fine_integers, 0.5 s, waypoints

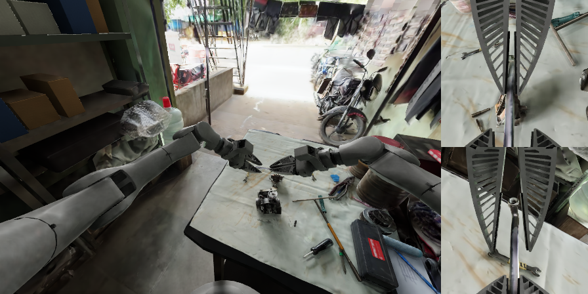R 585 -219 137, 44 63 -64, 88 -19 43, 7. L 599 -157 129, 14 -75 -64, -89 18 -41, 30. Base. Camera 53 26 649, 81 -1 -59, -1 -100 0
58469,-21921,13735,-19353,-18938,-12528,744,59877,-15731,12898,14499,-21332,11016,3040,0,0,0

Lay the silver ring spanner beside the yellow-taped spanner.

58354,-21875,13660,-19336,-18947,-12502,0,60026,-15778,12972,14422,-21433,11082,0,-3,-1,-2
